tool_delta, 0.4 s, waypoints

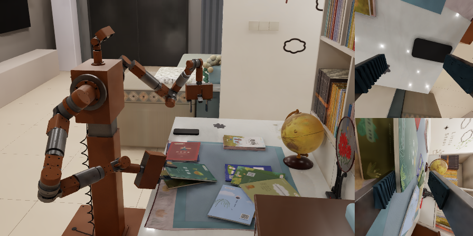R -26 796 1474, 77 37 52, 33 -93 16, 47. L 130 724 2134, 1 100 0, -99 1 -15, 88. Base. Head 0 52. Camera 877, 0 34 94, 100 0 0

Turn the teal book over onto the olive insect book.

R501487502503500495541 L500500500500500500499 B500500500
